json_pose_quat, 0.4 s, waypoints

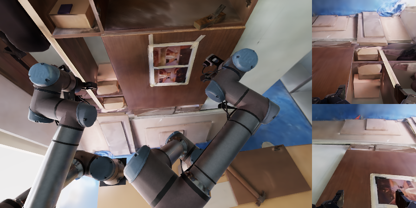R 384 -353 867, 46 -3 -88, -3 100 -5, 87. L 377 324 868, 47 1 -88, 1 100 2, 87. Camera -101 -26 1489, 49 -2 -87, -7 -100 -2
{"right": {"position": [0.384, -0.353, 0.867], "rotation": [0.239, -0.022, 0.971, -0.023], "gripper": 0.087}, "left": {"position": [0.377, 0.324, 0.868], "rotation": [0.241, 0.005, 0.970, 0.009], "gripper": 0.087}}

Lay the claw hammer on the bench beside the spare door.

{"right": {"position": [0.403, -0.517, 0.804], "rotation": [0.193, -0.059, 0.977, -0.066]}, "left": {"gripper": 0.088}}
